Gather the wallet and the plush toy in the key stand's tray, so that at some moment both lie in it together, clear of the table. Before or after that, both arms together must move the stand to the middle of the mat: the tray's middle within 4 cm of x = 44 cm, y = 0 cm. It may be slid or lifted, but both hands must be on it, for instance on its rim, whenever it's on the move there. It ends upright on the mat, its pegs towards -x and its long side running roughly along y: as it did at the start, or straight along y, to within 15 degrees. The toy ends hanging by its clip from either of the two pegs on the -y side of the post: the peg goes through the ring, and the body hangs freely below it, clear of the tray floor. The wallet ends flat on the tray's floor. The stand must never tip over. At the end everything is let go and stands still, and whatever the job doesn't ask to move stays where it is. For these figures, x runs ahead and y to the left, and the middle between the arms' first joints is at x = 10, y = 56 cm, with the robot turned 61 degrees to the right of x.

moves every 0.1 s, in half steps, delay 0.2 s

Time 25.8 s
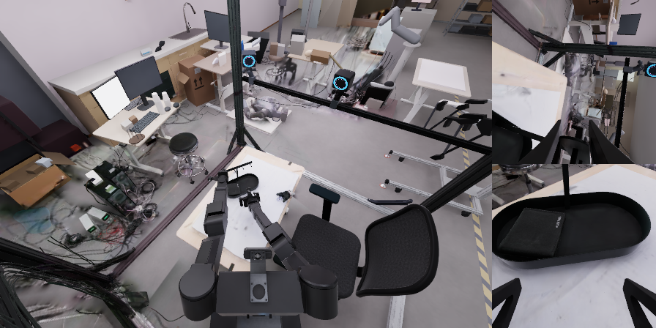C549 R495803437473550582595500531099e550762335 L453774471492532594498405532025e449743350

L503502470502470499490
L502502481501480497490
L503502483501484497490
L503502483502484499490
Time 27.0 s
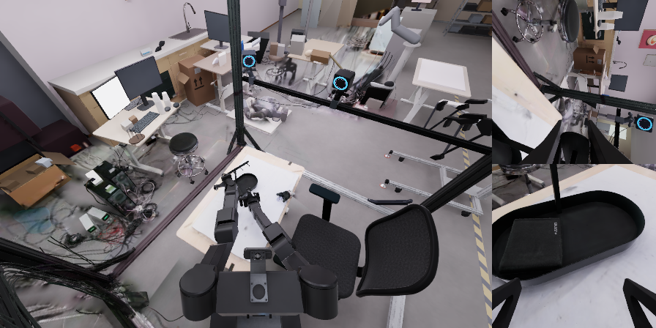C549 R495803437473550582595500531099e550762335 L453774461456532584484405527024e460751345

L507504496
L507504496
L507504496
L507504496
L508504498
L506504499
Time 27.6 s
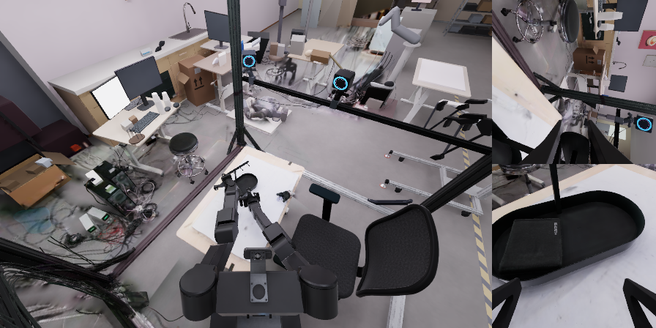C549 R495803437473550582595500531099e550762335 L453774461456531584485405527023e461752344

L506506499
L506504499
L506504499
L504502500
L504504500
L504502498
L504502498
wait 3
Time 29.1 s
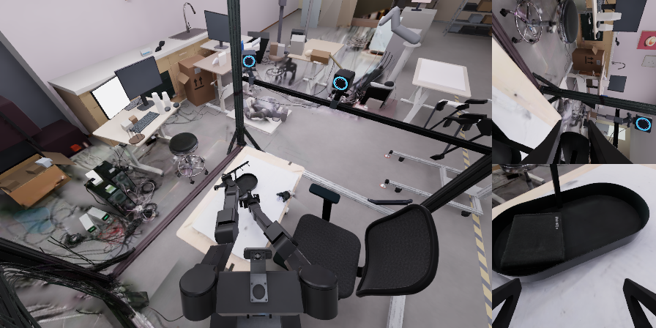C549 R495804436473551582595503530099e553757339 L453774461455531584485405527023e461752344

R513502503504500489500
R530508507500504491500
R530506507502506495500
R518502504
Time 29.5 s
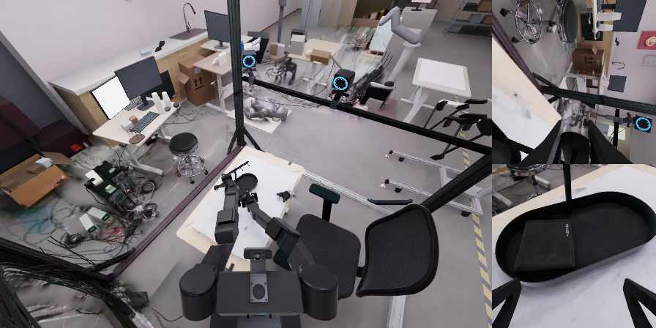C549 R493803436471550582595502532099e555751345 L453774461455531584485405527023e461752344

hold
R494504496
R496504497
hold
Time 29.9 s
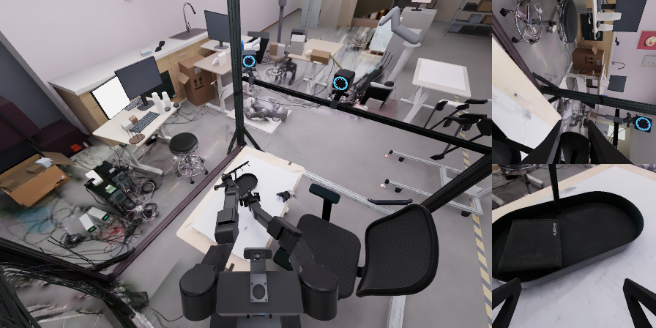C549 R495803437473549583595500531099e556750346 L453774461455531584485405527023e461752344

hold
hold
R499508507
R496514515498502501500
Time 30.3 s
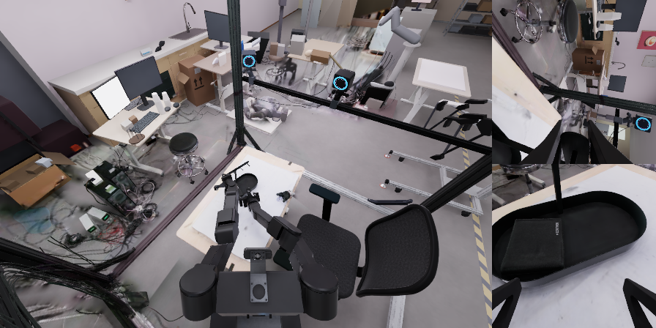C549 R495803437473550582595500531099e555749346 L453774461455531584485405527023e461752344

R493524521
R482526522496504502500
R488520513496504500500
R500520513496506497500
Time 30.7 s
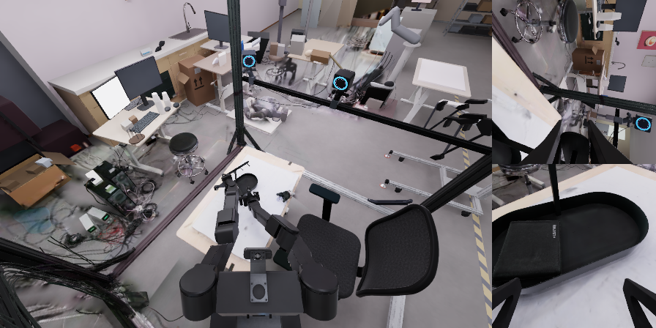C549 R493805441472549583595501532099e550747348 L453774461455531584485405527023e461752344

R504522516
R507522510496506500500
R503518496496504500500
R505522488
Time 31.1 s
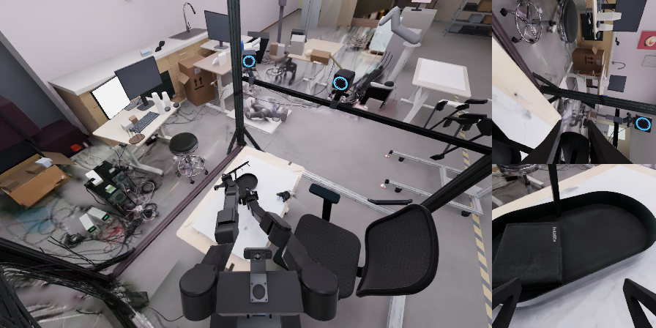C549 R492807444474549583595500530099e542743349 L453774461455531584485405527023e461752344

R506524486
R506526486
R507530483
R510536479
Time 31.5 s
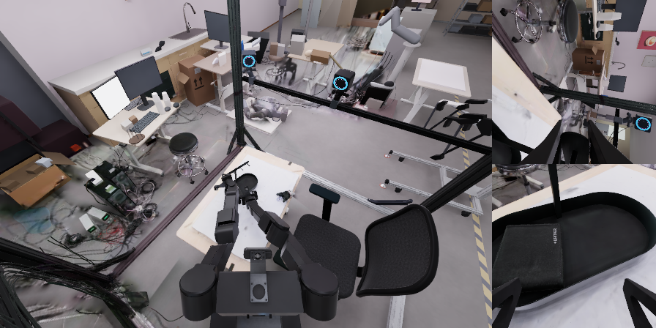C549 R492807444474548584595500530099e540742350 L453774461455531584485405527023e461752344

R509540478
R510536479
R510530484495502498500
R506526486
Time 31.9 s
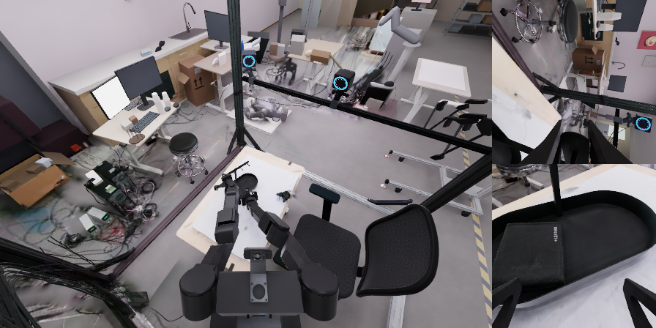C549 R492809443474548584595500530099e540742349 L453774461455531584485405527023e461752344

R506524486
R506524486
R504524487
R504520489
R502512495
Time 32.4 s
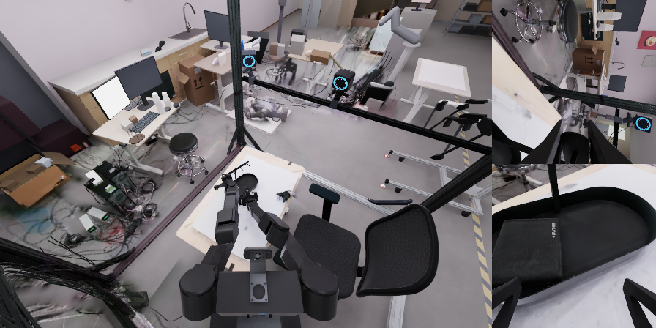C549 R493810442474549583595500530099e540743349 L453774461455531584485405527023e461752344

R504510494
R504510496
R499508494
R500508496
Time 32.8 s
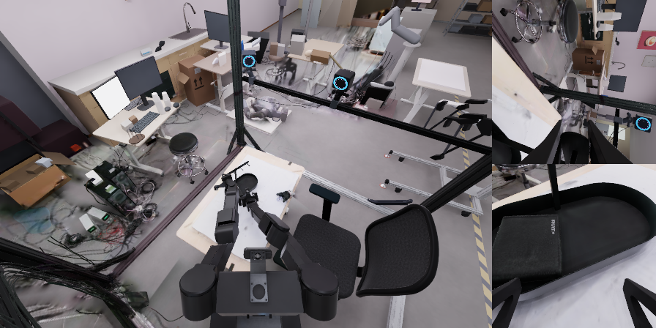C549 R493811442474549583596500529099e540743349 L453774461455531584485405527023e461752344

R500508496
R504510496 L507500496501508502490
R504508496 L514500493501518502490
R504508496 L515504481499518503490
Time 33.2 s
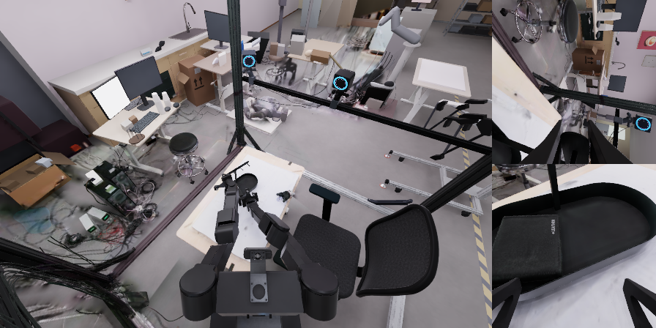C549 R493811442474549583596501529099e540743349 L454773461458531585485405527023e461753343

R502508495498498501500 L514506475499512503490
R502506495 L513502473
R507504496500496500500 L515502472501498502490e495526476
R512504489500494500500 L517504471e494522479
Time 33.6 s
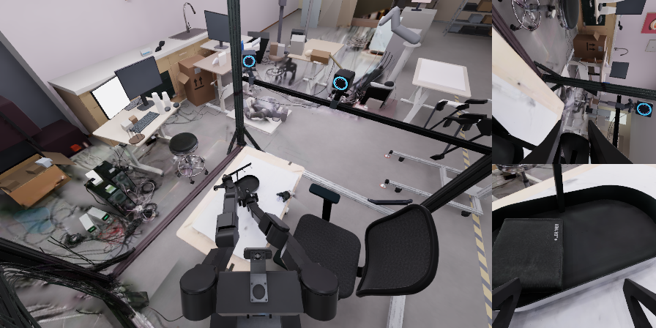C549 R493811441473550583595501530099e541744348 L456773458465531589487405528024e461757339

R517502485 L519502475501502506490
R500500500500500500500 L500500500500500500490
R500500500 L500500500500500500490
R504500500 L493504504
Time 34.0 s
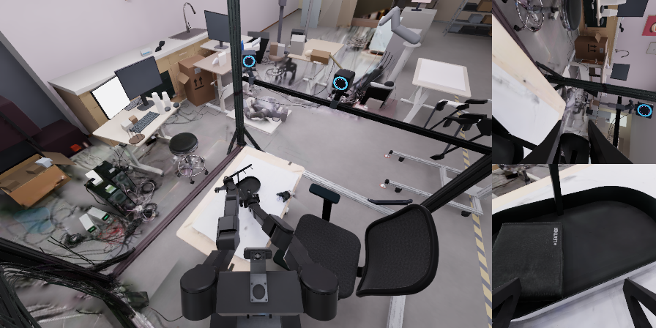C549 R495812440472549582595503531099e546746348 L459773454464530588486405527024e462760337

R501498497 L494500501
L495496503
L495496503
L495496503
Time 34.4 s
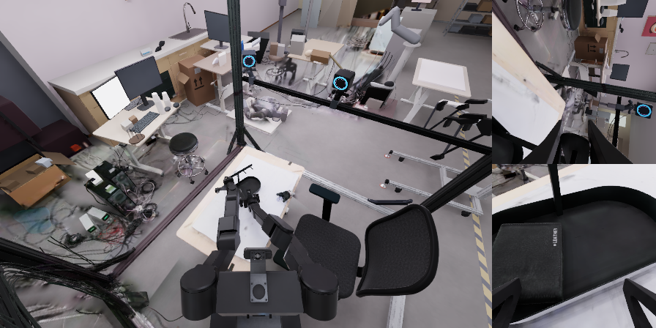C549 R495812440473550582595502530099e547747347 L458774455464532588485405528023e463760336

R504496489503492501500 L500498487500498504490
R507496483504488500500 L507498474501496506490
R507496483504490498500 L512496474504498507490
R498496492 L504498487503494505490e492508493
R494496496 L495498498501488502490e485494510
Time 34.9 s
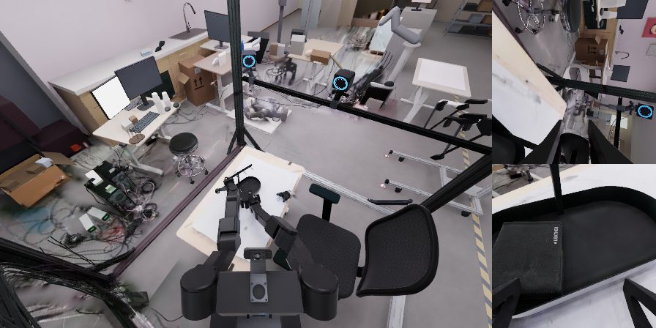C549 R497811438470550581594502534099e551749346 L459773452462531587487405528024e463761335

R492490502 L491498505502494504521
R491486505 L489502505499498503521
R490480507 L489500505501500502519
R489476510 L484488508
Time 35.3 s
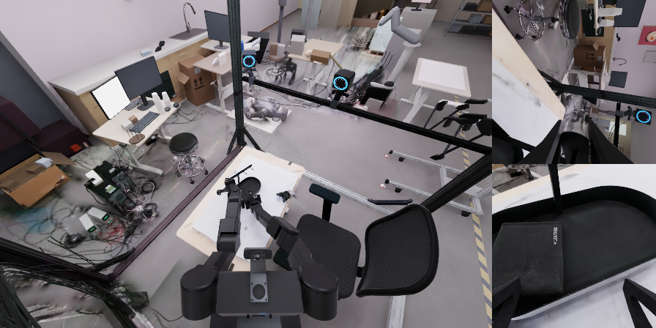C549 R497812438470550581594502534099e553749346 L460775451458532585487405529040e462761335

R488470513 L479484508e470490511
R488464517504496500500 L476484510e464490514
R488464517507496501500 L471480510504498507500
R490468516507498501500 L479482508
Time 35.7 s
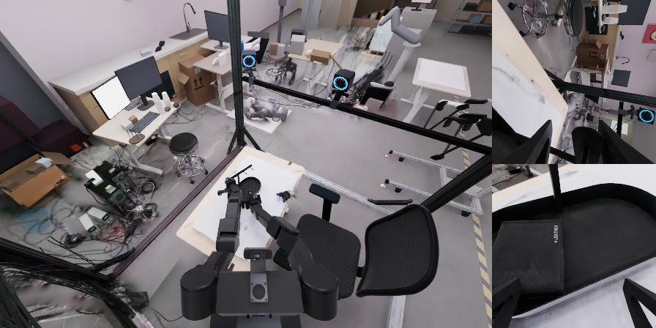C549 R497812437470552580594502534099e553749346 L460776452460533585486405529043e461761336

R489470514507498501500 L486478507
R488468515507498501500 L486478507
R488468515507496501500 L486478507
R486468516507496501500 L486478507
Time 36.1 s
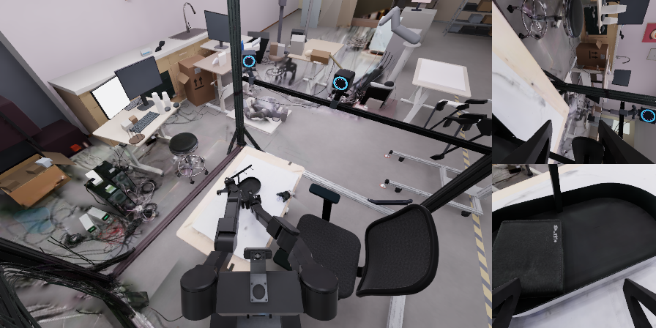C549 R497812437471552580594501533099e553749346 L460777452459533585486406530044e459761336

R491474513 L488480506
R493478513 L488488504
R493484508 L492494502
R495494503 L496498500
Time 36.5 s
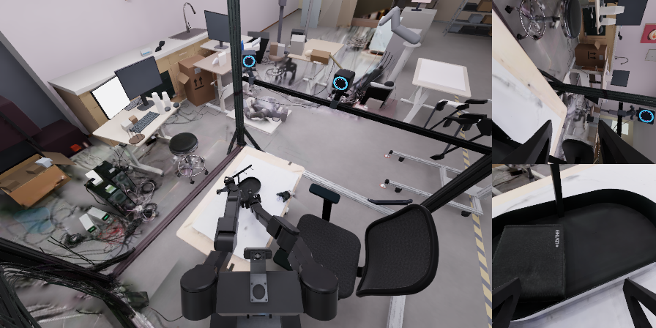C549 R496809439470550581594501534099e553749347 L458775452458532585487405529044e459760337

R496498500
hold
R498500501497500499500 L500498500500510500500
R501502502495502498500 L503498501500518500500
R501500502493504499500 L499498498503526501500
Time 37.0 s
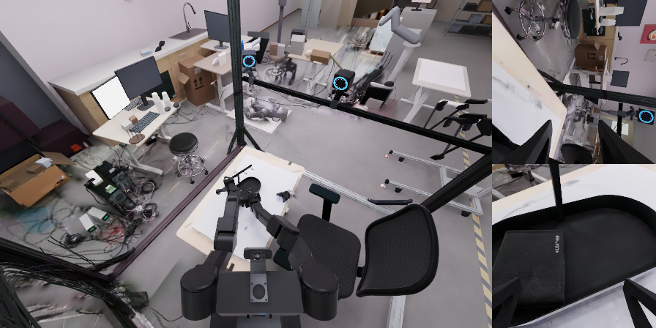C549 R496808439470550581594501535099e553748347 L459774453461532586487405529044e457760337

R498502501490504498500 L504510496500532500500
R496504502490506498500 L503514492498532501500
R496502502490506498500 L504510494498532501500e446506487
R501506502488506499500 L505510493501532502500e445504489
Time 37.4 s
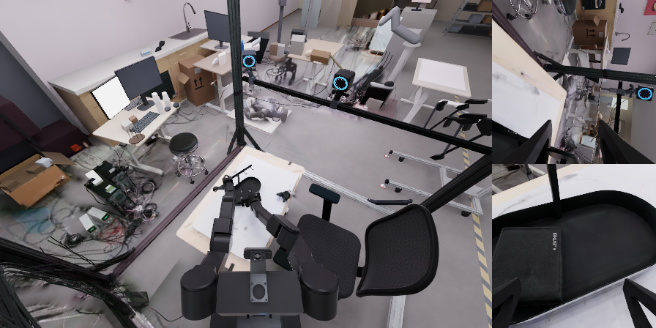C549 R497808439472554579594500533099e553747348 L459772455480531593493405530044e450761336

R508510503488508499500 L503510492500532504500
R508510503490508498500 L504514491498526501500
R503508501491506500500 L504510494500524500500
R502514495494506501500 L505512493498514501500
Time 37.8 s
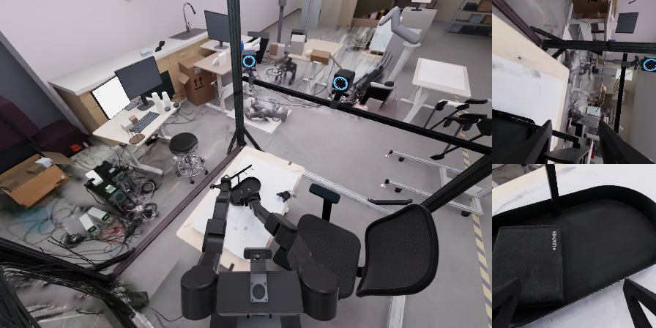C549 R497809440475559577595499531099e550745349 L460772455501531595500405531044e442761335

R507518492496504500500 L501514493
R506522490 L508510494
R509526487 L511510495500502500460
R510528484496504502500 L511510495500502500460
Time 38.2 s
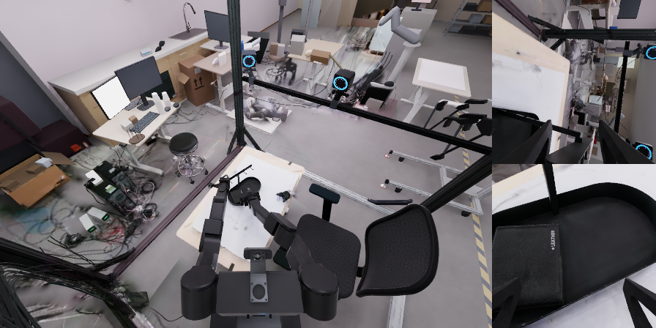C549 R496809440476560576595499530099e549745349 L460772455507530595503405530044e438760335

R510530484496504502500 L509504495500502500470
R507536479494502501500 L507502496499502498476
R508534480494502501500 L508498498502502499476
R507528483494502501500 L506498499502500499476
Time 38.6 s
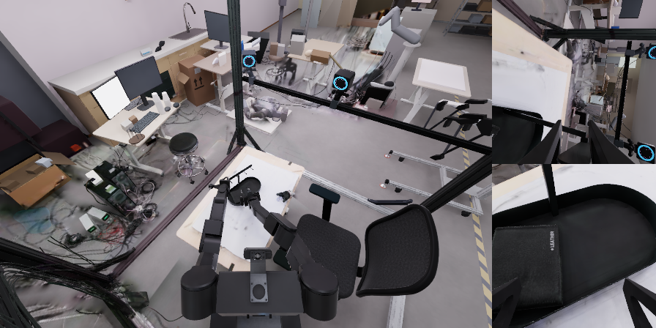C549 R497809440476559577595499530099e549745349 L460774454507531595503405531025e438761334

R508524485494504501500 L504498500
R509524487494504501500
R508526485494502501500
R506526486494502501500
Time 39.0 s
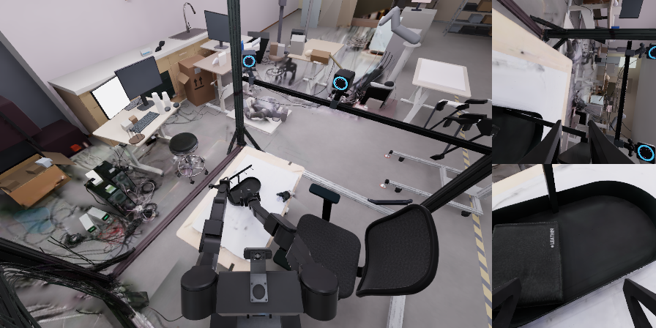C549 R497810439477559577595499530099e549746348 L460774454507531595503405531025e438761334

R507520487
R506510495
R506504499
R506504499
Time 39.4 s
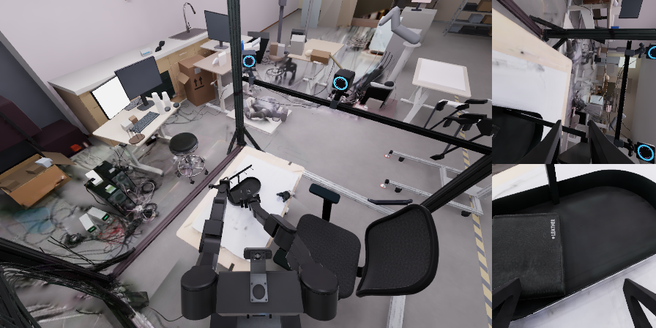C549 R497812438476561576595500530099e550747348 L460774454507531595503405531025e438761334

R504504500
R504504500
R504504500
R504504500
R504504500
R504504500
R504504500
R504502500
R504502500
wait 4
L508500494500510500490
R502502499 L514500488498518501490
R503502496500498500500 L519500479498518501490
R502502495500496500500 L520502474501514502490
R509500487500492500500 L518508469499504503490
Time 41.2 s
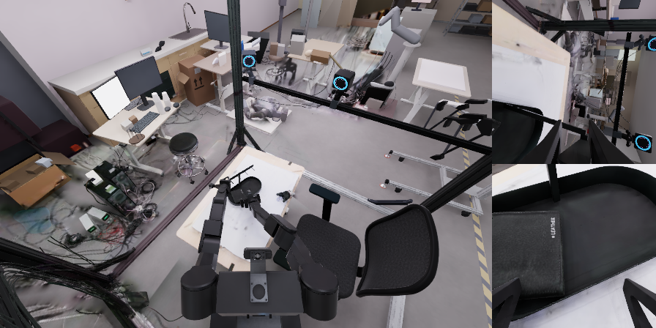C549 R497812438476561575596501529099e551747348 L463772452515530594504405530025e437762333

R513500478502490499500 L515514463496496502490
R513498473502490499500 L518516460498494501490
R511500472502490499500 L520514461498494501490
R510500470504488498500 L521514462497494499490
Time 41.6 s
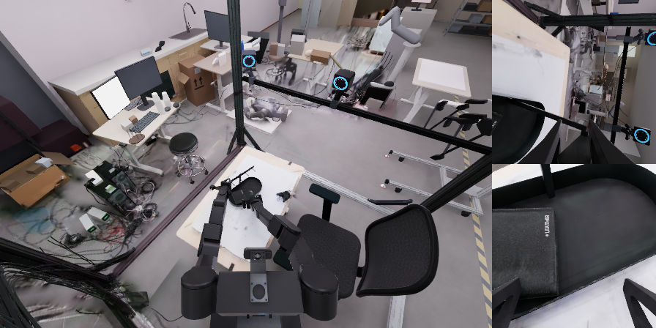C549 R501813435473562574595502533100e558749346 L465772447514529595504404529025e437765329

R510500470502488499500 L521516462497494499490
R507500470502488499500 L523516461497494499490
R504500469502488499500 L523516461496494500490
R502502468502488499500 L523518461496494500490
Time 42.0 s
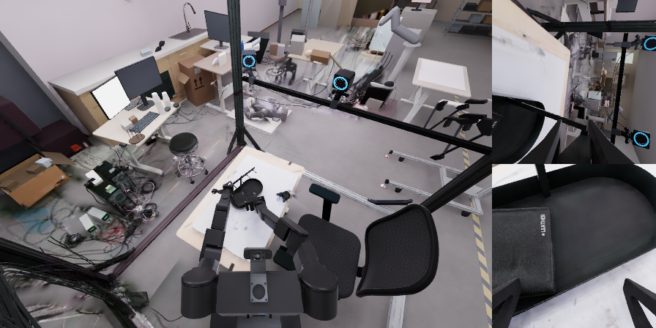C549 R506812431470561573593502537100e566751344 L468771440508529595503404529025e440769324

R501502466502486499500 L523516461497494499490
R500502464502486499500 L522516460497494499490
R503502465502486499500 L524518459495494498490
R500504464501486497500 L523516461495494498490
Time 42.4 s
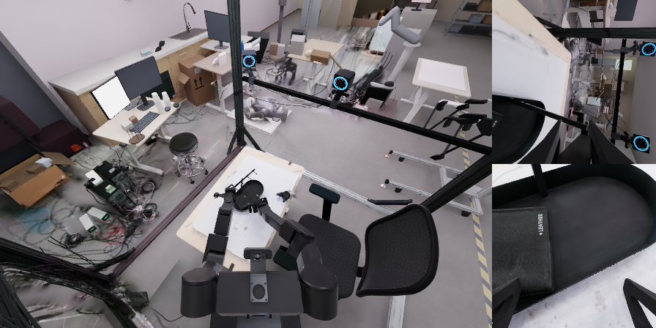C549 R510812427466561572591502542100e574752341 L471771434503529596501404529025e444773319

R500502464501488497500 L524516463497494499490
R499504462500488500500 L524516463497494499490
R499504462500486500500 L527516460496494500490
R500504464500486500500 L529516461496494500490
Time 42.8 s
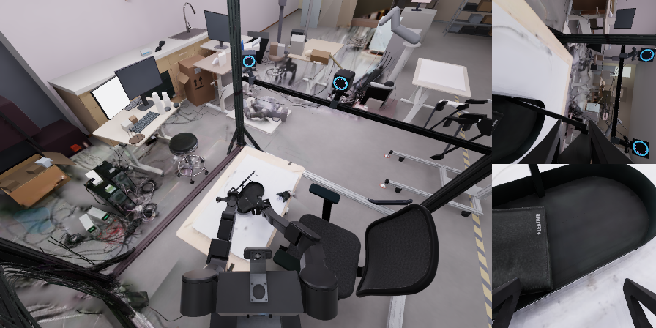C549 R513812423463561570589501546100e581752339 L473772428497529596499404529025e448776314

R500504464502486499500 L530514462497496499490e508512476
R500504464502488499500 L531514464496498500490e501508479
R497506463499488498500 L528514468496500502490
R486506471499490498500 L520514477
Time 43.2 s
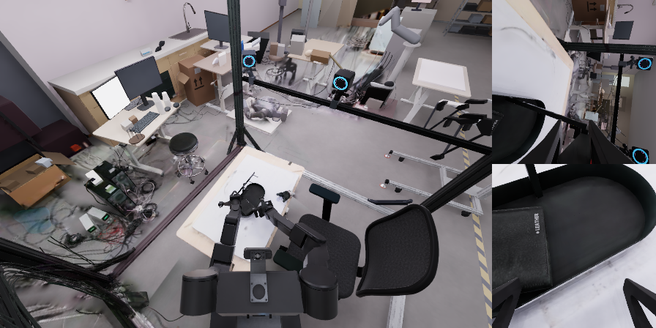C549 R518812419459561568586501551100e586752337 L477772421491529595497404529025e452779309

R480504479500492500500 L510516488496496500490
R480504483500492500500 L504516498496490500490e500498504
R478500488500494500500 L504516500496494500520e491496509
R476494492 L504514504497502504520
